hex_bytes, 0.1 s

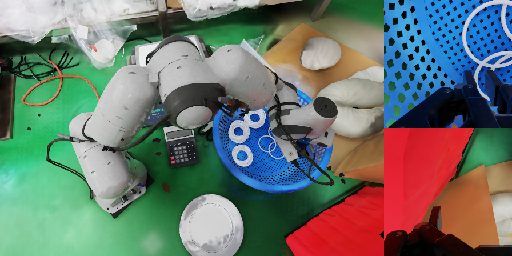R 465 564 -51, 35 88 32, -71 3 70, 89. L 404 917 280, 10 99 -4, -32 8 94, 20. Camera 963, 0 93 38, 100 0 0

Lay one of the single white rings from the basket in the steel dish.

800800800800800800000802803817800800800C4A
